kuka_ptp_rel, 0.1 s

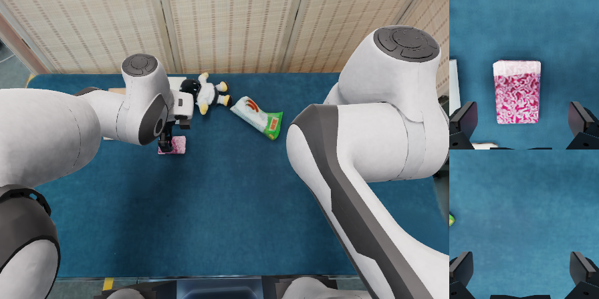R joints 1 -40 0 -153 0 112 44, 327 -243 305, -2 0 -100, -100 -3 2, 85. L joints -7 10 -9 -136 3 147 31, 488 116 105, 0 0 -100, -100 5 0, 78. Camera 114 -30 875, 38 -2 -92, -6 -100 0

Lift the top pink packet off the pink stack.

L: PTP_REL {A1 -0.06, A2 0.29, A3 0.01, A4 0.23, A5 0.08, A6 0.05, A7 -0.11}
